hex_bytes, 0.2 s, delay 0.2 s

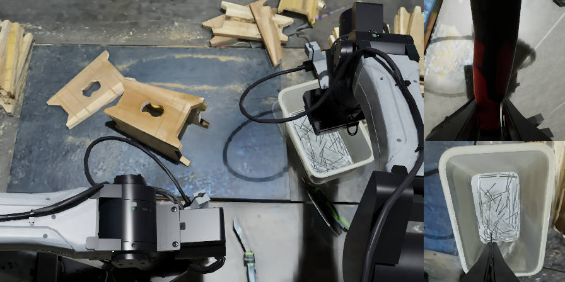R 194 718 334, -3 99 11, 97 0 26, 2. L -84 713 107, 0 100 0, 53 0 -85, 25. Camera 832, 0 92 38, 100 0 0

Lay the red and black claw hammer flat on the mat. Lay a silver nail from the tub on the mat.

7CB6AD7FE8057F37F7FFF7BC6A57DA80580498FFE9
